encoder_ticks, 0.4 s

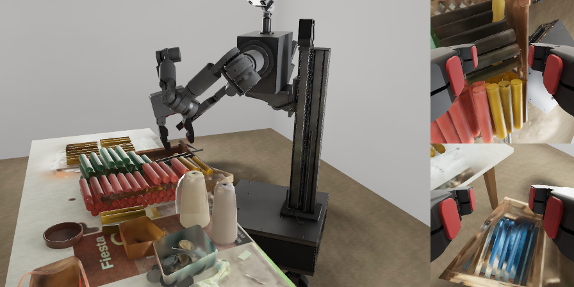R joints 105 -89 72 89 -13 -57 -157, 707 -427 75, 75 -3 -66, -4 -100 0, 106. L joints -138 -95 142 -88 -49 111 -20, 472 128 164, -10 -19 -98, -76 -61 20, 106. Torso joints 474. Base. Head 44 48. Camera -380 1856 863, 33 -88 -34, -93 -36 0
3238,1032,2870,3061,1902,1394,265,106,478,966,3658,1050,1488,3311,1822,106,474,0,0,2048,2548,2594

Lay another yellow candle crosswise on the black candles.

3238,1032,2870,3061,1902,1394,265,106,479,985,3624,1032,1476,3328,1826,106,474,0,0,2047,2547,2594
